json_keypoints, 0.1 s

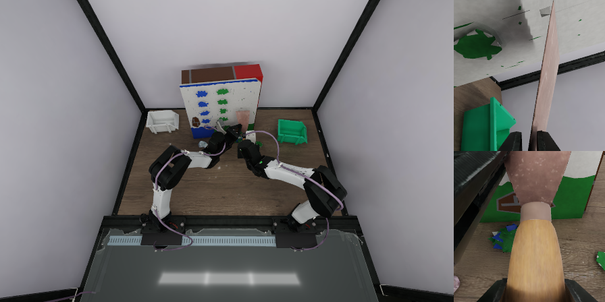R 362 -86 164, 87 10 -48, 9 -100 -3, 28. L 440 -58 201, 79 -61 -1, -18 -25 95, 8. Camera -168 0 958, 52 1 -85, 0 -100 -1
{"right": {"points": [257.4, -97.5, 221.6, 359.9, -61.8, 165.1, 364.4, -109.7, 163.6]}, "left": {"points": [344.9, 15.4, 202.0, 437.7, -61.0, 213.8, 442.5, -54.2, 187.5]}}

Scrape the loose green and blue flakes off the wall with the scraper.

{"right": {"points": [252.1, -102.9, 185.7, 351.4, -79.9, 121.6, 353.6, -99.8, 121.0]}, "left": {"points": [339.0, 13.7, 158.4, 432.4, -62.6, 161.3, 434.9, -56.6, 138.0]}}
